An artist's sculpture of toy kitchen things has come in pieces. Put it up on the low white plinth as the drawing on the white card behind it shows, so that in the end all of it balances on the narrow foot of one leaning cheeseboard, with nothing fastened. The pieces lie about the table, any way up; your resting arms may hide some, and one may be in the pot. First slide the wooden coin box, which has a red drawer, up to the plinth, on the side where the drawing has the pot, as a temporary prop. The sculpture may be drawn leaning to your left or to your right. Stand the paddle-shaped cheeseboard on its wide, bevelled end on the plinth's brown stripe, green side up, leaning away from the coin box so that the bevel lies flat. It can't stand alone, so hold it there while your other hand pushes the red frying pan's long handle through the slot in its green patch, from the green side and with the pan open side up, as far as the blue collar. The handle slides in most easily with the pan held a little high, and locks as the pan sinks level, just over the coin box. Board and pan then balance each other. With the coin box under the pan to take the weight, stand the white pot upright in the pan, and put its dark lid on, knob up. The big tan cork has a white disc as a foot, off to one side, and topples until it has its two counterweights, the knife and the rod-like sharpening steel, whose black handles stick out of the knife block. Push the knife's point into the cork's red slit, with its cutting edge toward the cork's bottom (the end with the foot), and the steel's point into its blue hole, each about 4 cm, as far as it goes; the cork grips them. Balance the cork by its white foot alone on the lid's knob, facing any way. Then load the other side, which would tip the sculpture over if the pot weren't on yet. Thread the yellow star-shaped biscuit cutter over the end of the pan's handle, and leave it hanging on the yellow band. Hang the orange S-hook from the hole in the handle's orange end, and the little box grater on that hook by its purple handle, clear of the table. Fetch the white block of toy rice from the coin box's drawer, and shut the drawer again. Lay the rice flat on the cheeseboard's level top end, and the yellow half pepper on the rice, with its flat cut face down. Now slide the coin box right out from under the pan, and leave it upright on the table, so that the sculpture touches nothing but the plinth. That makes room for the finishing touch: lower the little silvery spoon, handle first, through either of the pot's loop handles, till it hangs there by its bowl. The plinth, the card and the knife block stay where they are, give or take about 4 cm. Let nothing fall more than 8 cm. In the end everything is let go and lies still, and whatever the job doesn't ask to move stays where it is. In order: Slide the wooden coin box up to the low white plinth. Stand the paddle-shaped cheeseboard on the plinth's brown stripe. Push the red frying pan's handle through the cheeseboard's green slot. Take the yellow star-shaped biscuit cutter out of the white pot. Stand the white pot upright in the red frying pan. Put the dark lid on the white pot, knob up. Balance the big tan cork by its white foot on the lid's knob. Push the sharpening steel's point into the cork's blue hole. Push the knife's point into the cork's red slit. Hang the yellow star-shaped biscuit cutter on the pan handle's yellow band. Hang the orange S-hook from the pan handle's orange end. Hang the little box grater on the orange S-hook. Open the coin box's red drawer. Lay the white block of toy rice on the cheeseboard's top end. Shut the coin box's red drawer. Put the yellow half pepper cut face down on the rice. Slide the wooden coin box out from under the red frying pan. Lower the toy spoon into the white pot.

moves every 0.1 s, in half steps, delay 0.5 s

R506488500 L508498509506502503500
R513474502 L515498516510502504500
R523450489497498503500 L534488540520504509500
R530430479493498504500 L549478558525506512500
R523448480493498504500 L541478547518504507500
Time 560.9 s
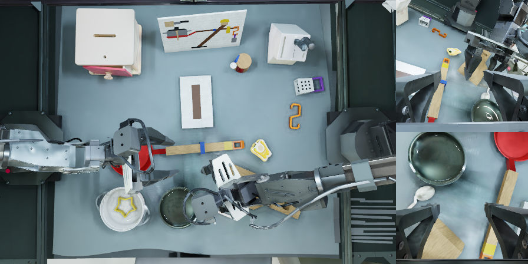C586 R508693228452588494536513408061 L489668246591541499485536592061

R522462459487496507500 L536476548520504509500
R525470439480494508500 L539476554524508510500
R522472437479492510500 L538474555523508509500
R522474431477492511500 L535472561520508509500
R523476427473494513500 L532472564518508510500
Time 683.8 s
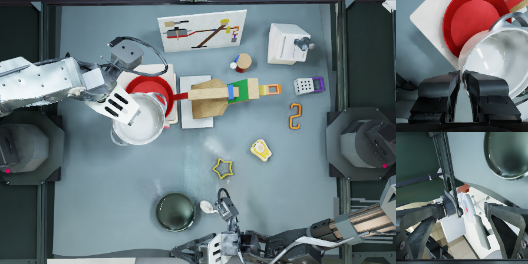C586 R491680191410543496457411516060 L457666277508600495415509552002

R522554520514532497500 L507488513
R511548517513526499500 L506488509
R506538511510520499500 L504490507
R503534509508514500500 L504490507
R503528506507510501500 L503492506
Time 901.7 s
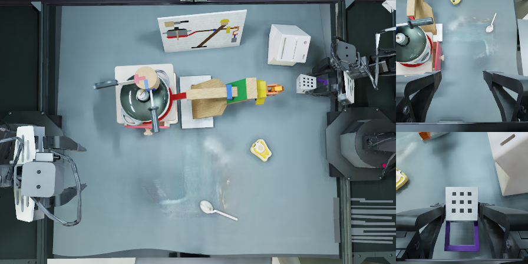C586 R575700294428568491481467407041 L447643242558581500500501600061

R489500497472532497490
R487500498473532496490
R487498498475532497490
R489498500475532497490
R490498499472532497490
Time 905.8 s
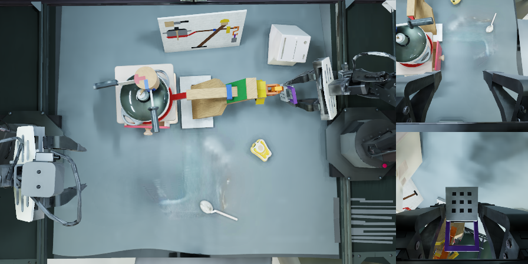C586 R561696288429570506482473594041 L447643242558581500500501600061

R497502497477526503490
R500502497482520501490
R499502499489512500490
R500502500494506500490
hold
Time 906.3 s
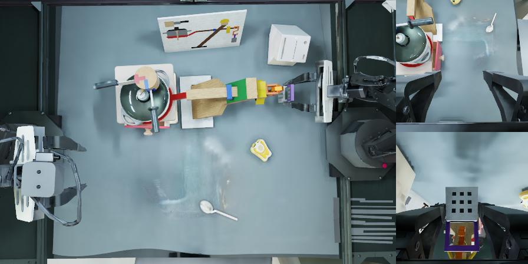C586 R560696287429570507504493600041 L447643242558581500500501600061

hold
hold
hold
hold
hold
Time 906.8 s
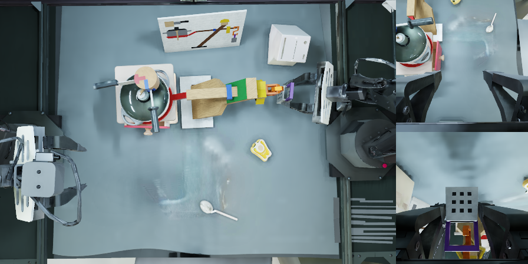C586 R559696287429570509513501599041 L447643242558581500500501600061

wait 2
R493502501
R489504503
R480502503
R476502504501498499490
R470496507
R469496508
R469494508
R470492510
R472490508
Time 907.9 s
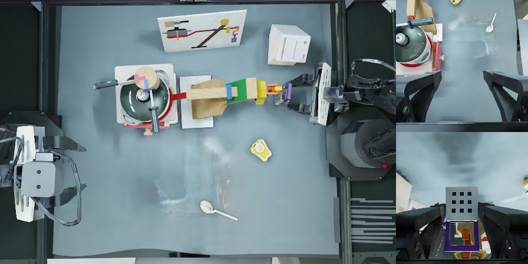C586 R557698286430571507514503599041 L447643242558581500500501600061

R473490510506500503490
R472490508
R472488508
R473490507
R477494505
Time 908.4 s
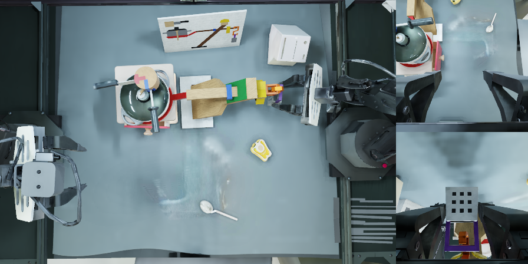C586 R552698286431572507513503599041 L447643242558581500500501600061

R486500506
R493504501503500500490
R496504501
R497506500
R497508500
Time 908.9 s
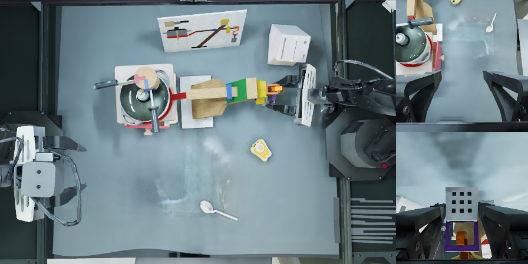C586 R548699286431572508513502599041 L447643242558581500500501600061

R499508501
R500508500
R500502500
R500496503
R499496501
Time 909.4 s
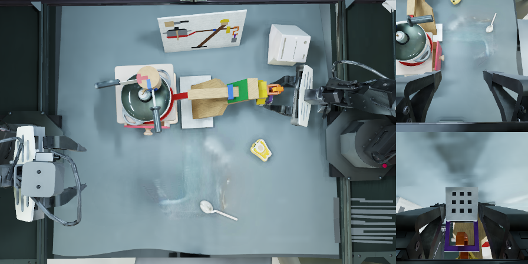C586 R548701286431572509514501599041 L447643242558581500500501600061

R497494503
R499494504
R499494504
R499494504
R497494503
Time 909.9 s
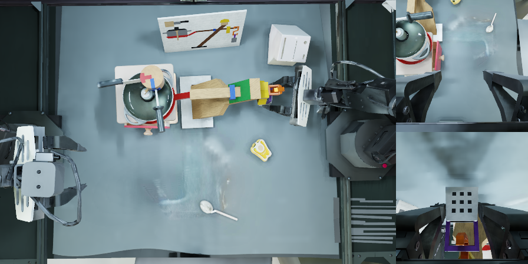C586 R548702286431572508514502599041 L447643242558581500500501600061

R497494503
R499494504
R499494504
R499494504
R499494504
R499494504
R497494506
R497494503
R496490507
R493488507
R493486510
R491482508506500503490
R491482508506500503490
R490482507
R490484507
R491484508
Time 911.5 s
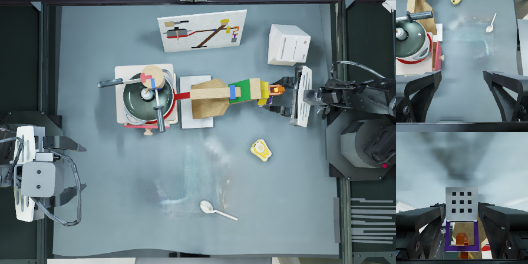C586 R548701286432573508514503599041 L447643242558581500500501600061

R490482507
R490482507
R491482508
R491482508
R491482508504498504490
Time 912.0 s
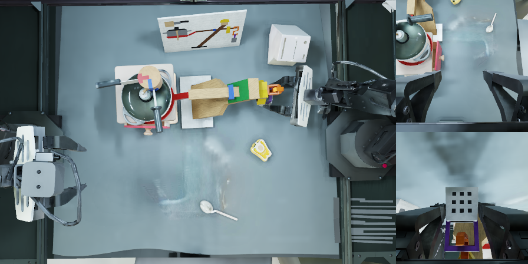C586 R548700286432573508514502599041 L447643242558581500500501600061

R491482508
R491482511
R491482511
R491482511
R493482513
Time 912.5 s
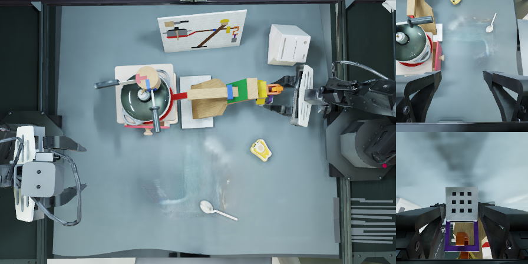C586 R548699286432573508514502599041 L447643242558581500500501600061

R491484511
R491484511
R496490507
R500494506501502501490
R501496504
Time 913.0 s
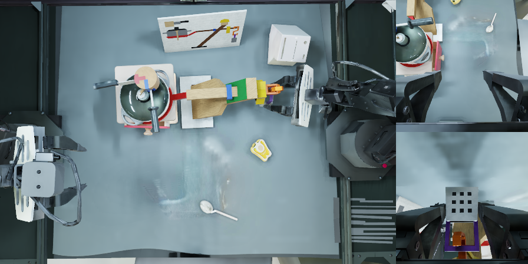C586 R548698285432573508513502599041 L447643242558581500500501600061

R501496504
R500496503
R500496503
R499496501
R500496503
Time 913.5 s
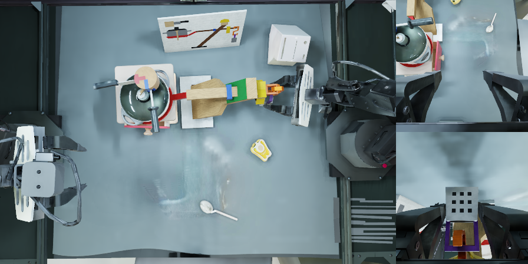C586 R548698285432572508514502599041 L447643242558581500500501600061

R500496503
R500496503
R500496503
R500496503
R500496503
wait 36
R500502500
R500506500
R500508497
R501510499
R501510496
R503512494
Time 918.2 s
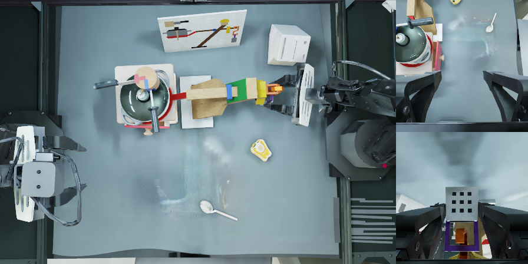C586 R548698286431572509514501599041 L447643242558581500500501600061

R503514494
R504514493
R504514493
R503512492
R503510492
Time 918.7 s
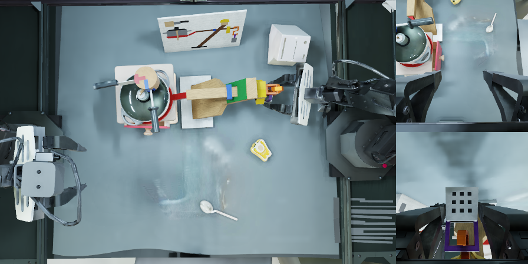C586 R547698287431572510514500599041 L447643242558581500500501600061

R506510492
R506508492
R506506492
R504506493
R504506493
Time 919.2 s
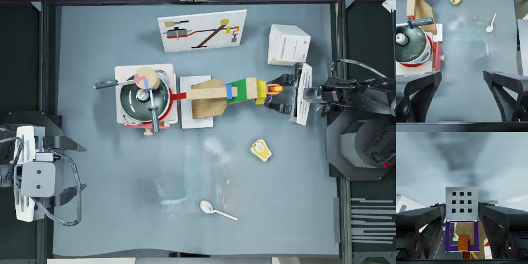C586 R547700287431572510515500599041 L447643242558581500500501600061

R504506493
R504504493
R504504493
R504504493
R504504493
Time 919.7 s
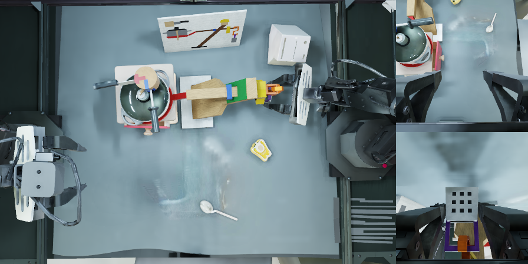C586 R547700287431572510514500599041 L447643242558581500500501600061

R503504494
R503504494
R503504494
R503504494
R504506493
R503504494
R503504494499500499515
R503504494499500499515
R504504493499500499513
R503504494
R503504494
R503504492
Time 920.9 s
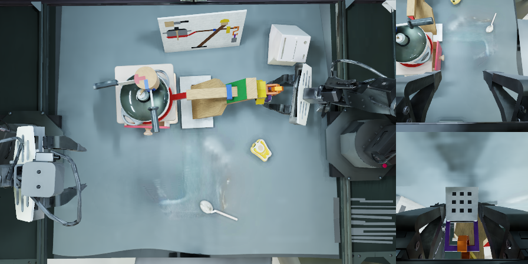C586 R547700287431572510514501599041 L447643242558581500500501600061

R503504492
R503504492
R503504492
R503506492
R503504492
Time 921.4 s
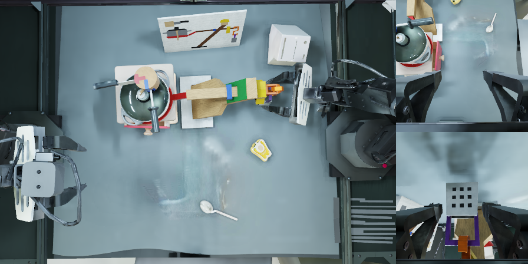C586 R547700287431572510514500599055 L447643242558581500500501600061

R503506492
R503504492
R503504492
R503504492
R503506492
R503506492
R503504492
R503506492
R503504492
R506502492 L504504501504502501487
R509500492 L507512501507506504487
R514494492 L516520504518512510492
R520492492 L521528507525518514500
R524486493 L524532510530520516500
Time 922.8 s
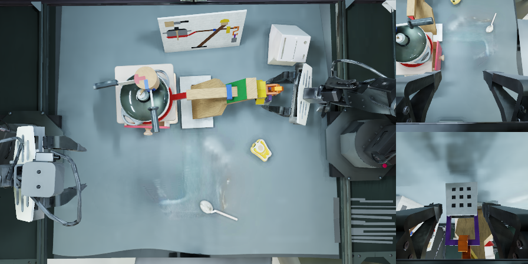C586 R547700287431572510515500599055 L447643242558581500500501600061

R527484493 L527532510530522516500
R531478492 L527532510531524517500
R537474489 L527530510531526517500
R531466495504490499506 L525530509530526519500
R525460497507484499506 L525530509528526517500
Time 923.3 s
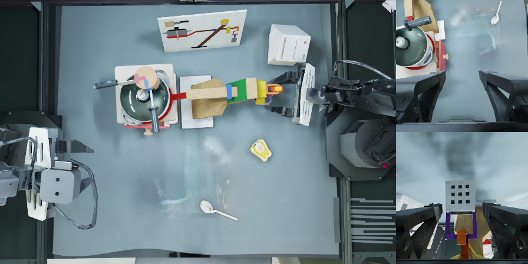C586 R549697286431572510515501599055 L450649243551586506509487599048

R513450504511474503500 L524530507527526519500
R503440514516468504500 L523530506527528519500
R504436518520464503500 L521530507525528520500
R507436518520462503500 L521530507525528520500
R518436516520462500500 L520530509525526520500
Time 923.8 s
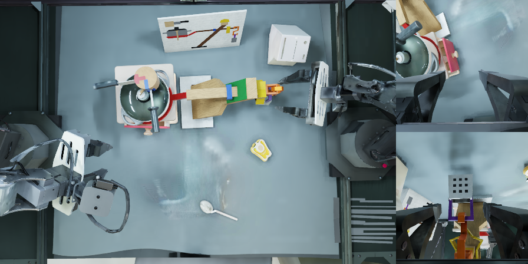C586 R555689285430571507508498600060 L455659247538590520534466588048

R525438514520464497500 L520528509524526521500
R537438514520464494500 L520530509524528521500
R545438512520464492500 L518528510521528521500
R548442506521464490500 L517528509521528521500
R548448500520464489500 L517528509521526521500
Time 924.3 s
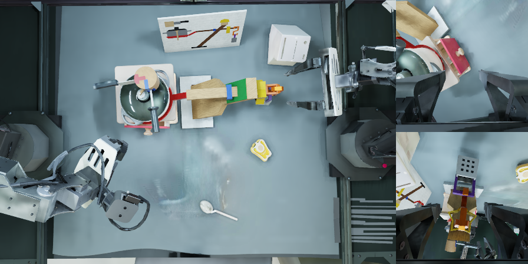C586 R557677288428569498483486598060 L459667249528591530556459572048

R528458492520462489500 L516530507520526523500
R509470486518462490500 L514528509520528523500
R487478476521460493500 L514528509521528524500
R476482470521458493500 L513530507520528526500
R469482469521458496500 L513530507518528524500
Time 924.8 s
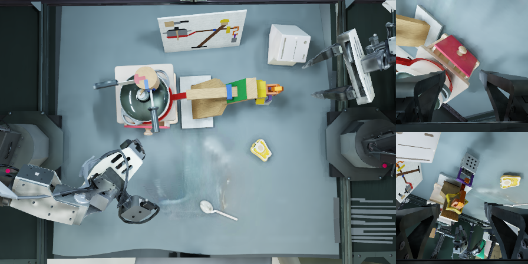C586 R567664289435575488453473584060 L463676252516589542579462548048

R469482469523458497500 L513528507518528524500
R469482469524460499500 L513528507517526526500
R469482466523460500500 L511528509517526526500
R469480466524460502500 L508528509517526526500
R471478467524460502500 L510526507515526524500
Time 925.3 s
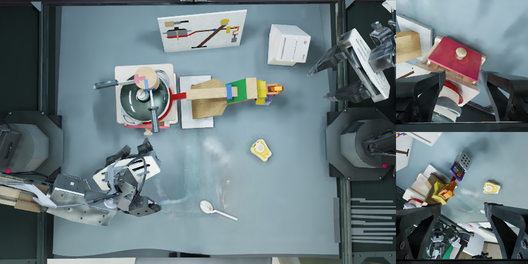C586 R565660283444581481429466562060 L466685254508584553594476524048

R472478466523460503500 L507518504511520520500
R471478464523458503500 L506508503507514513500
R471474462523458506500 L503498500504506504500
R472474460523460506500 L501492499
R473472459524460507500 L503490497
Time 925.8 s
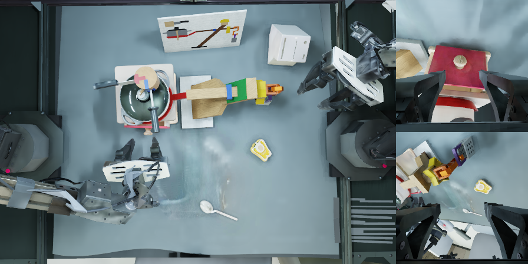C586 R560657275451585479415459532060 L467694257501578562600496503048

R473472459523460509500 L504488496
R469488455523458509500 L503488497
R464500452523460509500 L501488499
R459524450521464507500 L501488496
R461540452520468506500 L500488497
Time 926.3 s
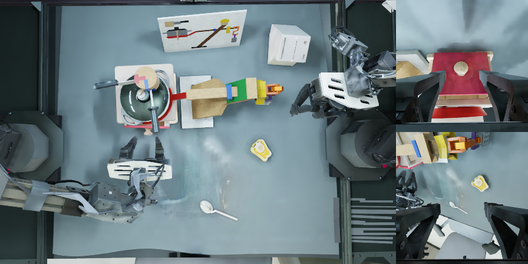C586 R555653266456587479411454498060 L468696257500577564600501498048

R466552457517474503500 L501488499
R478538472511484500500 L500488497
R483532477507488501500 L500488497
R486530477507488501500 L501488496
R487532476507488501500 L503488497
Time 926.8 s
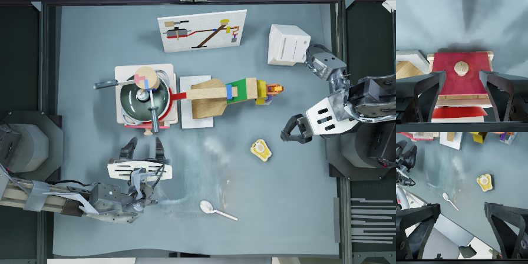C586 R549655257457588480418452469060 L468696257500576564600501498048

R490528476506488500500 L503488497
R490522482506492500500 L500488497
R493520484504492499500 L501488496
R494516486503494500500 L503488497
R493516487503494500500 L500488497
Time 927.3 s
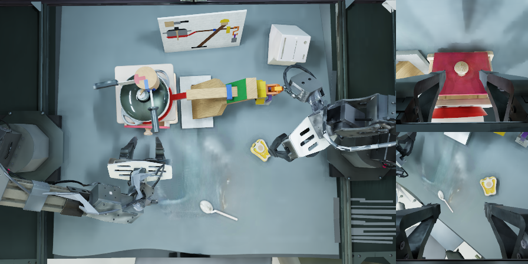C586 R545662251457589482423454457060 L468696257500576564600501498048

R494516486504494501500 L500488497
R496516484504494501500 L503488497
R497510489 L501488496
R497508494 L501488496
R499506496 L501490496
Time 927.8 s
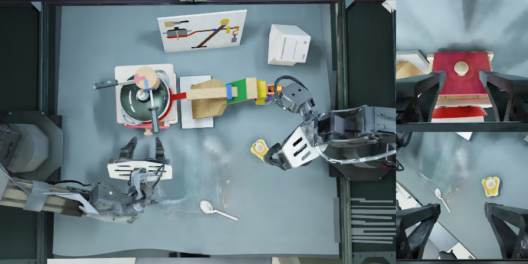C586 R544666249458589482425455452060 L468696257500576564600501498048

R500506497 L501490496
R499504496 L503488497
R499504496 L500488497
R499506496 L500488497
R497504497 L500488497
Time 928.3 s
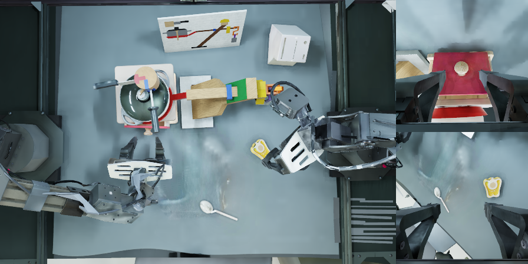C586 R543667247458589483426456449060 L468696257500576565600501498048

R500504497 L500488497
R500504497 L501488499
R500504497 L500490497
R499504496 L500488497
R499502496 L503488497
R500504497 L500488497
R499504496 L500488497
R500504497 L500488497
R499502496 L501488499
R500504497 L500488497
R499504496 L501488499
R499504496 L501488499
R499502496 L501490496
R500504497 L503490497
R500504497 L501488496
R499502496 L500490497
R499502496 L501490499
R499504496 L501490499
R499502496 L501488496
R500504497 L501490499
R499504496 L499496504
R499502496 L499506510500500500500
R499504496 L496514518
R500502497 L493520524
R499504496 L493518524
R499504496 L491514523
R499502496 L493512518
R499502496 L491512517
R499502496 L491510517
R500504497 L493506516
R499504499 L493504513
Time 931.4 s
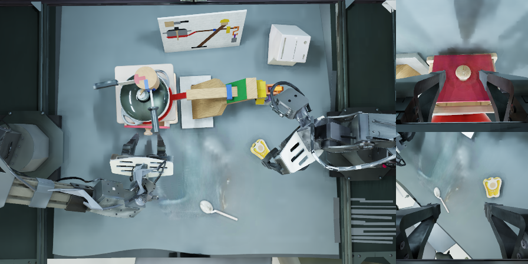C586 R543667247458589483426456449060 L469700260501576564600501497048

R499502496 L493500507
R499502496 L496496504500498497500
R499504496 L496494501
R499502496 L494494503
R499502496 L494494503
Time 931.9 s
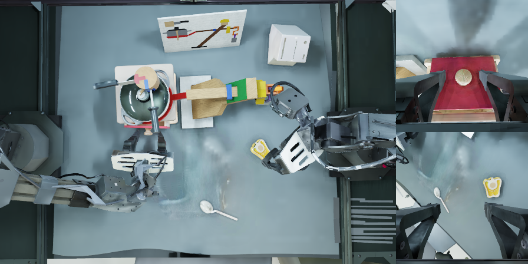C586 R543667247458589483426456449060 L469701262501576565600501497048

R499502496 L494494503
R499502496 L494494503
R500504497 L494494503
L496494501
R499502496 L496494501
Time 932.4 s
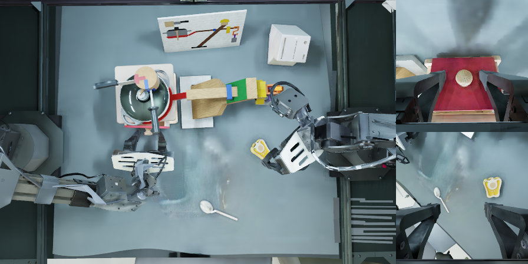C586 R543667247458589483426456449060 L469702262501576564600501497048

R500502497 L496494501
R499504496 L496494501
R499502496 L496494504
R499502496 L497492503
L496494501
R499502496 L497492503
R499504496 L496494501
L497494503
L496494501500500500495
L496494501500500500495
L496494501500500500495
L496494501500500500495
L496494501499498499495
L496494501499498499495
L496494501499500499495
L496494501500500500495
L497492503499500499495
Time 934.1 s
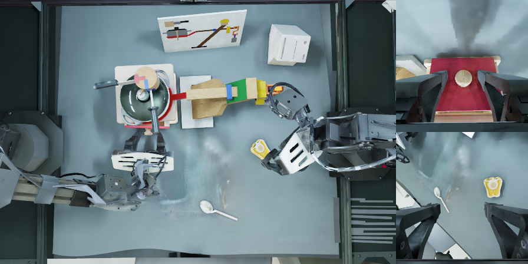C586 R543668247458589483426456449060 L469702262501576564600501497041

L497492503500500500495
L497494503500498500495
L497492503500498500495
L499492501499500499495
L499494501499500499495
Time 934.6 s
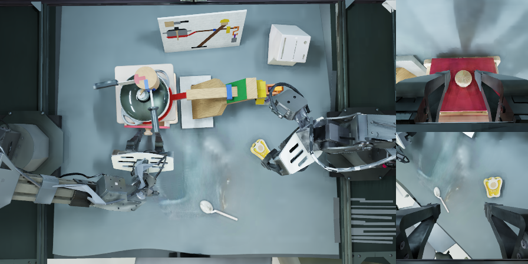C586 R543668247458589483426456449060 L469702262501577564600501497033

L499494501499500499495
L497494503499500499495
L497494503500500500495
L499492501499500499495
L497494503500500500495
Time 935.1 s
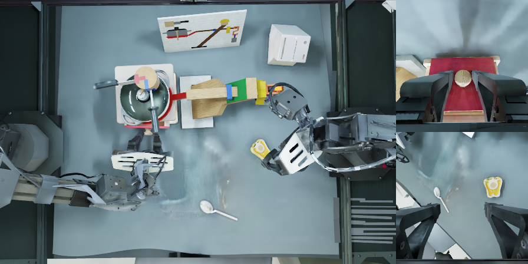C586 R543668247458589483426456449060 L469702262501576564600501498024

L499492501500500497495
L499492501499500499508
L499492501
L499492501
L497494503
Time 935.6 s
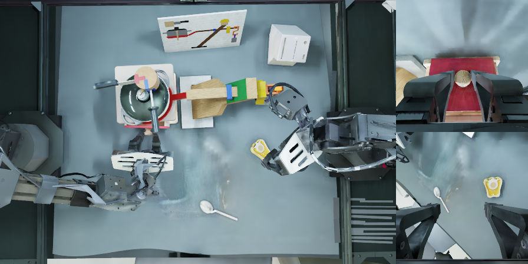C586 R543668247458589483426456449060 L468702262501577564600501498021

L497494503
L499494501
L497494503
L499494501
L499494501
L497494503
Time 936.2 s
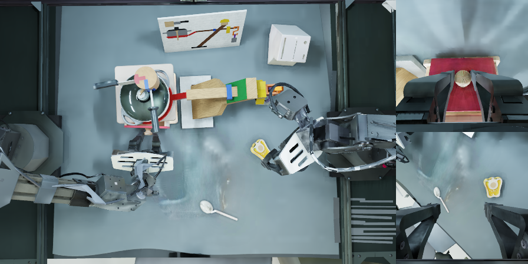C586 R543668247458589483426456449060 L468702262501577564600501497021

L499494501
L499494501
L499494501
L499492499
L500492494
L500494480
L502494467
L503496449
L506496438
L506498435
L506498438
L506498449
L506500458
L507498465
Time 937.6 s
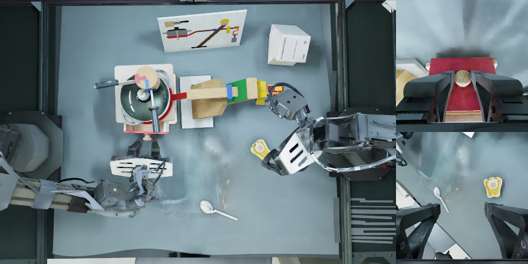C586 R543668247458589483426456449060 L468701254501577564600501497021

L507498468
L506498472
L506498475
L506498477
L506498475
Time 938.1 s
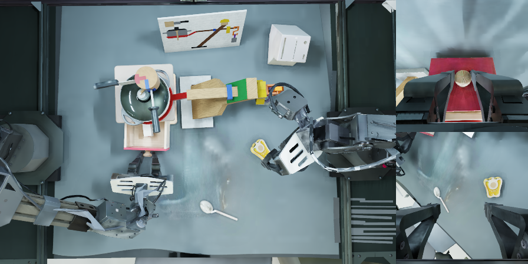C586 R543668247458589483426456449060 L468701246501577564600501497021

L504500476
L506498480
L504498484
L506498489
L504498490
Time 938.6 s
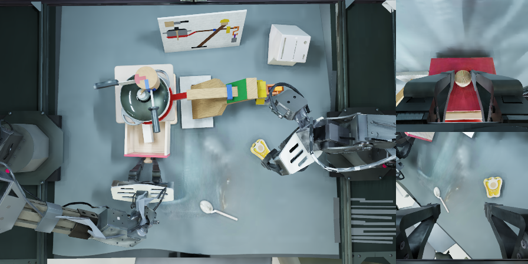C586 R543668247458589483426456449060 L469701242501577564600501498021

L504498490
L506498492
L506498492
L504498493
L504498490
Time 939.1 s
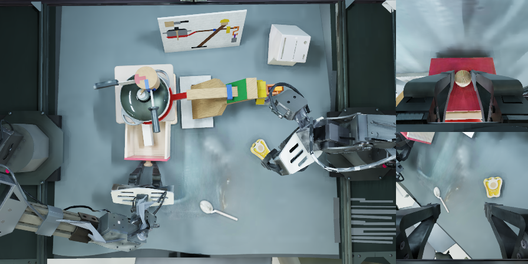C586 R543668247458589483426456449060 L469701240501577564600501498021

L504498493
L506498492
L506498492
L506498492
L504498490
L504498493
L506498486
L509498480
L507498479
L504498479
L504498484
L504496487
L501498493
L500498494
L500498494
L500498494
L500498494
